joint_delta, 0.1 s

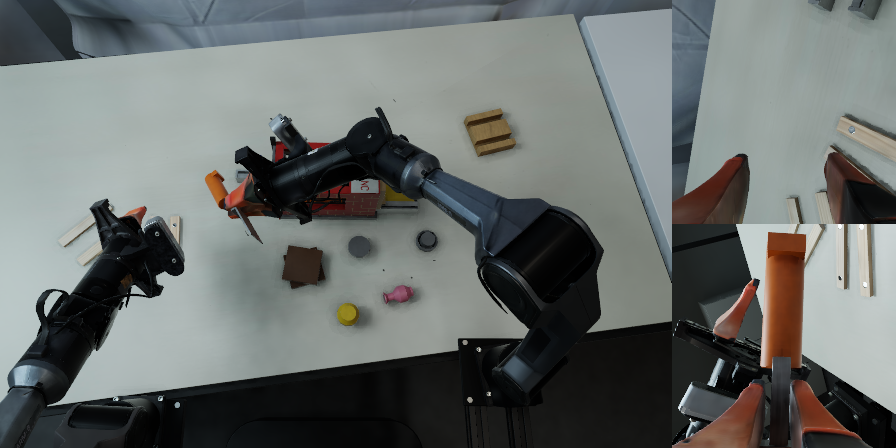R joints 33 107 -72 79 56 0, 279 90 213, -6 89 -44, -28 -44 -85, 9. L joints -3 67 -20 23 -1 45, 290 243 143, 76 -13 -64, -65 -24 -72, 39. Camera 6 -2 869, 32 -7 -94, -14 -99 2

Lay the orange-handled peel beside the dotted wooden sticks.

R480487516543520577491 L525461520803362213501
